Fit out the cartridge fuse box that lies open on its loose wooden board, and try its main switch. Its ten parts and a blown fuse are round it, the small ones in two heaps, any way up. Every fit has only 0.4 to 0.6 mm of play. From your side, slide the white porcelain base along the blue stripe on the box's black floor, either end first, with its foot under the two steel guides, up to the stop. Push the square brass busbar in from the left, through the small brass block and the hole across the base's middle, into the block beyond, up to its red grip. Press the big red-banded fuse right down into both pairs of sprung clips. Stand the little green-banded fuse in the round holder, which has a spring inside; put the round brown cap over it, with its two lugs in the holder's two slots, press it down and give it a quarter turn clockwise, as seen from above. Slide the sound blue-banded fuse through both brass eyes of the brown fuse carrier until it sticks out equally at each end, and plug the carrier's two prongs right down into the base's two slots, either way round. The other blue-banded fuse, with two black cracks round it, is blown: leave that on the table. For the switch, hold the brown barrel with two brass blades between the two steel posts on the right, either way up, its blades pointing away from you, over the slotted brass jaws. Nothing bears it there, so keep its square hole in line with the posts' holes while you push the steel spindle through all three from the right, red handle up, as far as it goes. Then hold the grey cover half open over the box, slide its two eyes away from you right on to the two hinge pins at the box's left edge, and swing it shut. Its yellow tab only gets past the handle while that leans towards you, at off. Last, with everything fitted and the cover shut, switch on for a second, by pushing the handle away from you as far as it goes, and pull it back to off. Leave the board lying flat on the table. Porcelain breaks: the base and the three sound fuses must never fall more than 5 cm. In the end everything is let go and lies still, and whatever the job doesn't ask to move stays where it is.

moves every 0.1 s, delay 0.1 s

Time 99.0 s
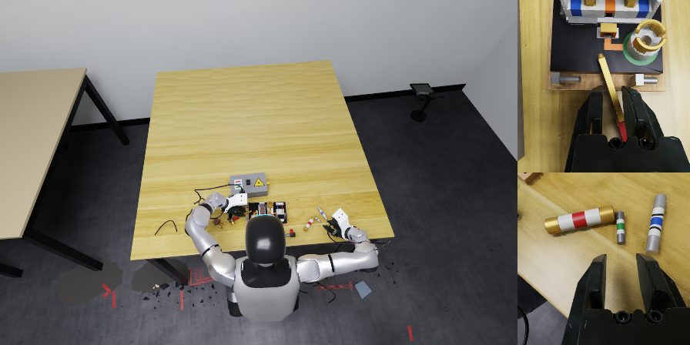C558 R567791363448563558575501566025e581728311 L478793377565576499501497400017e440733342

L501497504
L495497504
L490497502502499499500
L486498501
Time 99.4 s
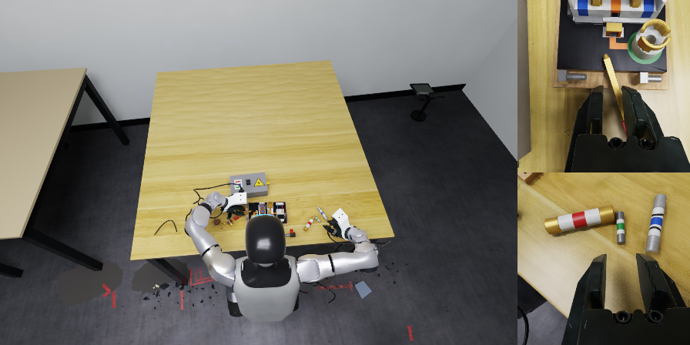C558 R567791363448563558575501566025e581728311 L477793378565576500502498400017e440733341

L484501498
L490503497
L494502498
L498502498
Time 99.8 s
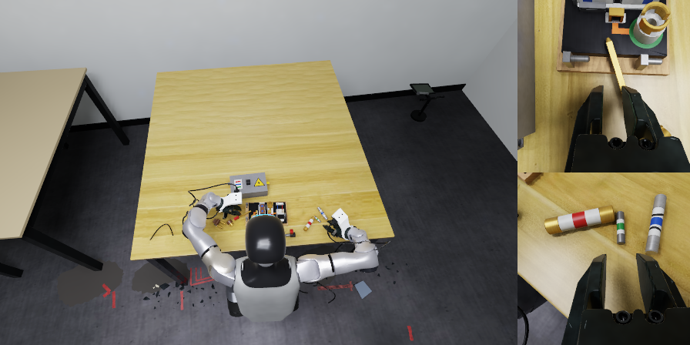C558 R567791363448563558575501566025e581728311 L473792378566575502504500400017e438733340

L498502498
L498502499500501501484
L498502498499501501484
L498502499499501501495
